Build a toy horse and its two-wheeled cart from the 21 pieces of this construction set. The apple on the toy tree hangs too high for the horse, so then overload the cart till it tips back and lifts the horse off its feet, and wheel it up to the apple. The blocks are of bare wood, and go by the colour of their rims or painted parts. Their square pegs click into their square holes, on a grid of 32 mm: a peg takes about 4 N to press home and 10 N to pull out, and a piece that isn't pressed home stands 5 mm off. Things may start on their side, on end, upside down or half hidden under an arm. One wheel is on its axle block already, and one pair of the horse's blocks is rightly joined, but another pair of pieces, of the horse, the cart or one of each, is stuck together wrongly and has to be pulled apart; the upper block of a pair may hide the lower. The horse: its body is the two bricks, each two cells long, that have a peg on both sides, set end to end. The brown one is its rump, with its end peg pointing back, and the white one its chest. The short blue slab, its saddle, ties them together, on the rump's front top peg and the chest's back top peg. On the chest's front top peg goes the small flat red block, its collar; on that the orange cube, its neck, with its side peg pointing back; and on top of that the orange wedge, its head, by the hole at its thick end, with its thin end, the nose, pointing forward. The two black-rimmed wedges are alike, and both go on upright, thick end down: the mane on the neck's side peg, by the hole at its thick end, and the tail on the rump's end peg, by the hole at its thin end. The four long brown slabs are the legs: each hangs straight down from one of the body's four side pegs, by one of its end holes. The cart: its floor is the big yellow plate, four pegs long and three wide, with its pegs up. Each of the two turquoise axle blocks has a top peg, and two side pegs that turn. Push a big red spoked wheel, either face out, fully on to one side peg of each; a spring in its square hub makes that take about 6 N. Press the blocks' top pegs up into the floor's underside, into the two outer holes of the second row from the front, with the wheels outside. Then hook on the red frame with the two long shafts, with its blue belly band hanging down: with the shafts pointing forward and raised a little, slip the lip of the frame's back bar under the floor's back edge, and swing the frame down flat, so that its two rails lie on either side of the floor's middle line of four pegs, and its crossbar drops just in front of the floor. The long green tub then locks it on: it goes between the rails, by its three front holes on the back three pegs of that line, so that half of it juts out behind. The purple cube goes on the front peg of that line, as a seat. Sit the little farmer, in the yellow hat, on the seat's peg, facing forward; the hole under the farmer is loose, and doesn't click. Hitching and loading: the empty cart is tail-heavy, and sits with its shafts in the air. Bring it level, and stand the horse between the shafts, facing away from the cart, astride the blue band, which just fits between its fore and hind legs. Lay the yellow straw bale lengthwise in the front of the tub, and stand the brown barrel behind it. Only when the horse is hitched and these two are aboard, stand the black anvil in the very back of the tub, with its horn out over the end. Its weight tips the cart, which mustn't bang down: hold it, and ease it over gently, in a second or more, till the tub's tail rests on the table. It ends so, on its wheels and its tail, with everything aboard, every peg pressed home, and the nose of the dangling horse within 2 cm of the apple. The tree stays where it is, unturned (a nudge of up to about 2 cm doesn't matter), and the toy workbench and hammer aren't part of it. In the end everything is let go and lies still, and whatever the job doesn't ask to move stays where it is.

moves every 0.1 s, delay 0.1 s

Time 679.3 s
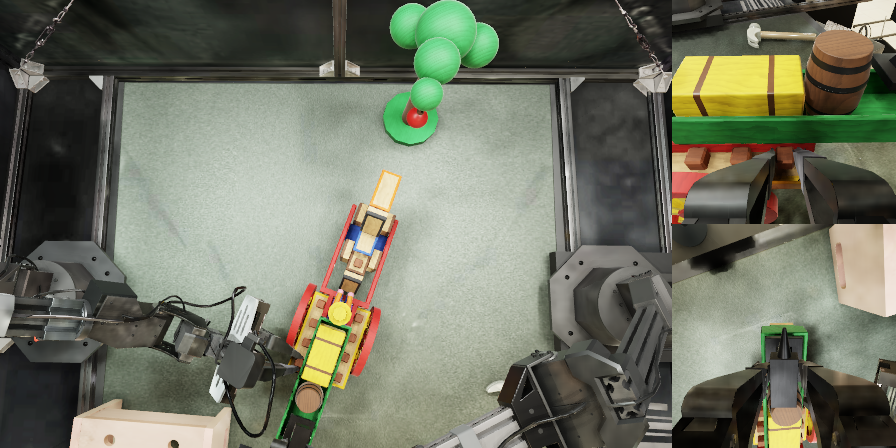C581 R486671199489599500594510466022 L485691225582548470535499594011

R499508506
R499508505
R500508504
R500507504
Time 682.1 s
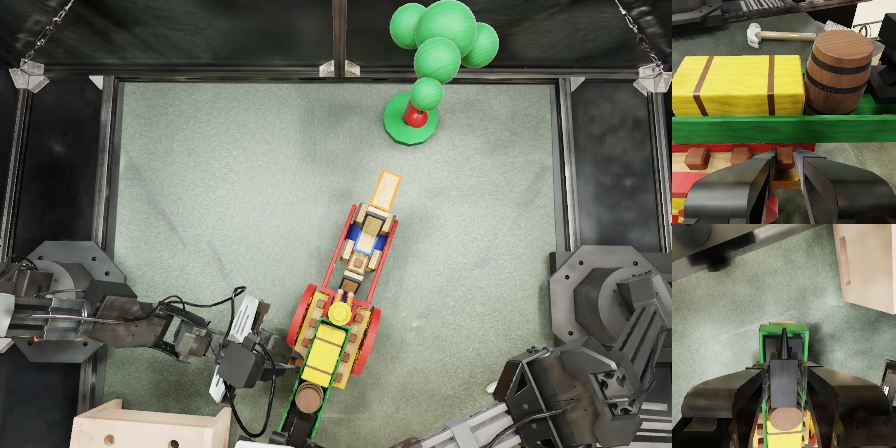C581 R486674201492600500594508465022 L485691225582548470535499594011

R499509500500500498490
R499508501
R500508500499500498490
R500508500499500497490
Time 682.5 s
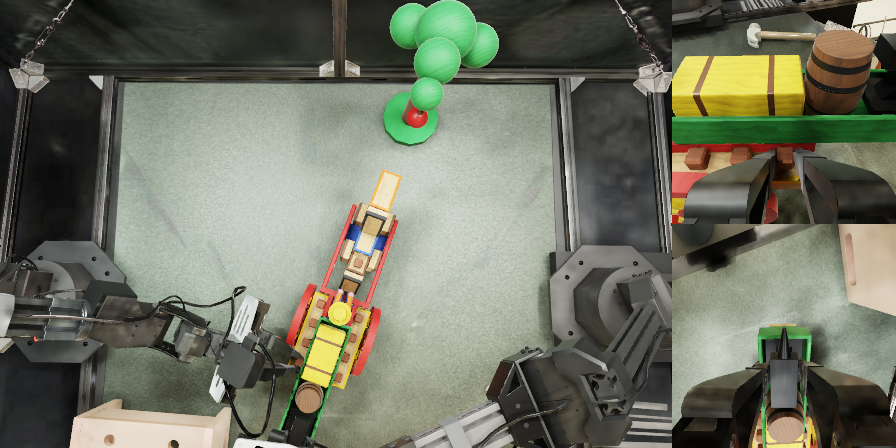C581 R485676201493600500594506465022 L485691225582548470535499594011

R499507501
R499507500
R499505500499500498490
R499506500
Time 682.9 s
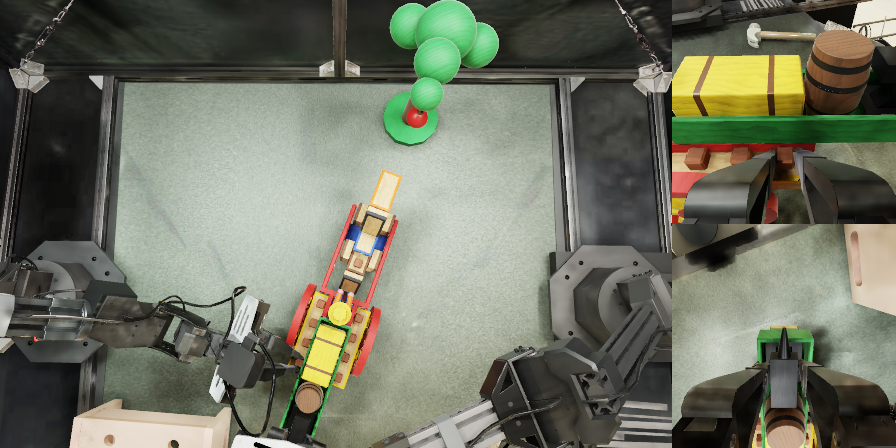C581 R485679201496600499594503465022 L485691225582548470535499594011

R500505500
R500504500
R500505500
R501504500
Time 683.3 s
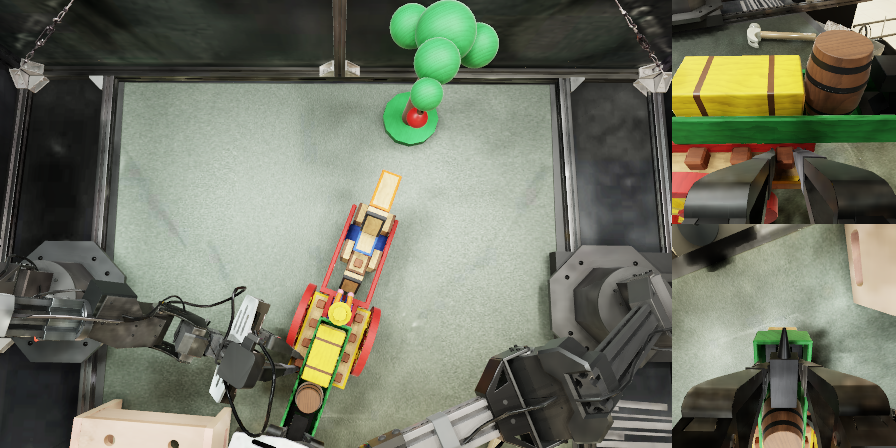C581 R485680201496600499594503465022 L485691225582548470535499594011

R502503500
R502503500
R502503500
R502502500
R502502500
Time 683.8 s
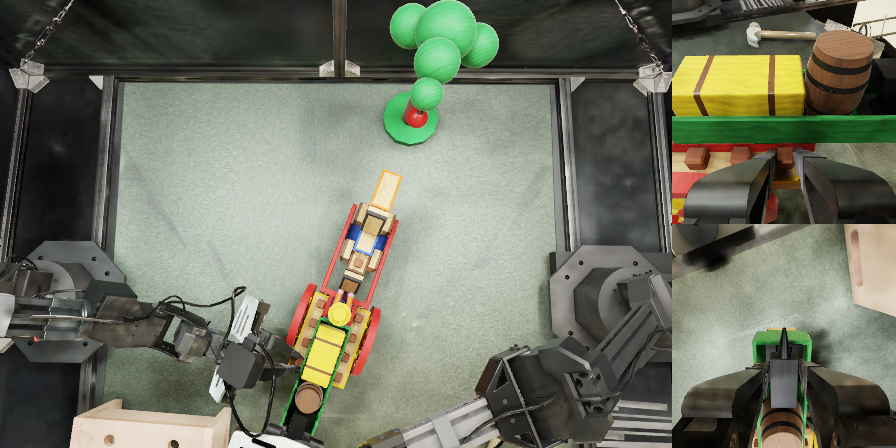C581 R485680201496600499594503465022 L485691225582549470535499594011

R500500500
R500500500500500500490
hold
hold
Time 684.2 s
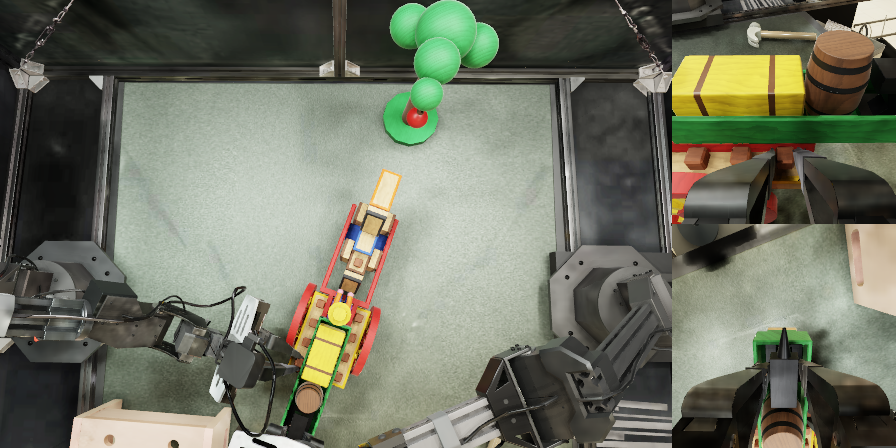C581 R485680201496600499594503465022 L485691225582549470535499594011

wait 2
R499500500500500500514
R499499500500500501512
R500499500500500500510
hold
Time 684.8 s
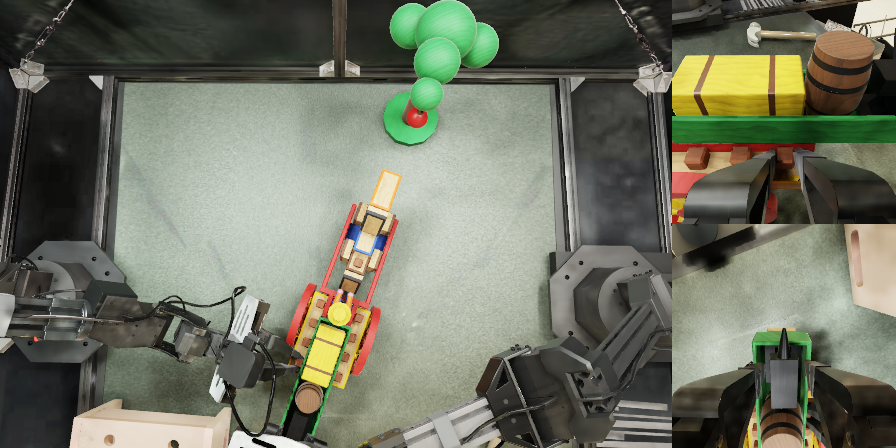C581 R484680201496600498594503465032 L485691225582549470535499594011

hold
hold
R499495500500500502500
R499491500
